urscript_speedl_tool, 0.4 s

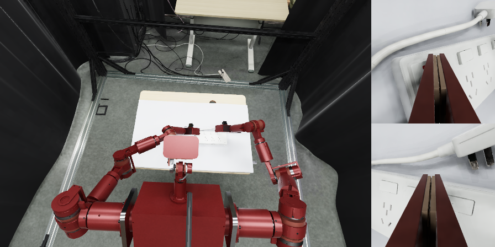R 215 1236 528, -43 85 30, 90 42 11, 0. L 74 1253 521, 63 73 25, 77 -59 -24, 0. Camera 1296, 0 91 42, 100 0 0

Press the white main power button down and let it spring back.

speedl(in_tool([0.000, -0.001, -0.001, 0.00, 0.00, 0.01]), a=5) # right
rq_move(255) # right
speedl(in_tool([0.001, 0.005, 0.004, 0.00, 0.00, 0.00]), a=5) # left
rq_move(255) # left
